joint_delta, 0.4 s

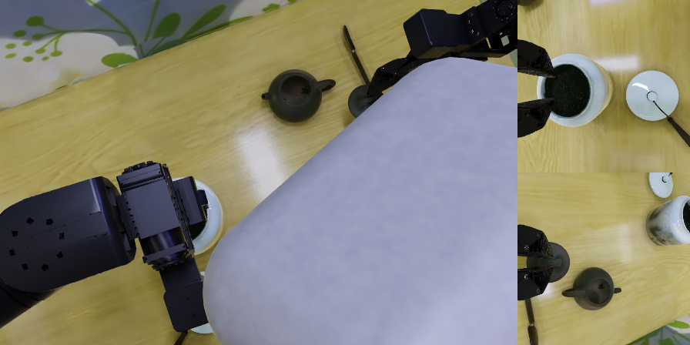R joints 29 -46 -6 -137 10 38 69, 269 -222 112, 13 51 -85, 97 -24 0, 9. L joints -60 56 -88 -137 -41 -16 -86, 252 121 137, 11 1 -99, 17 98 3, 27. Camera 137 50 879, 14 -7 -99, -46 -89 0

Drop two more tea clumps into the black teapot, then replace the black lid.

R500500500500500500500491 L507513490497472487514499
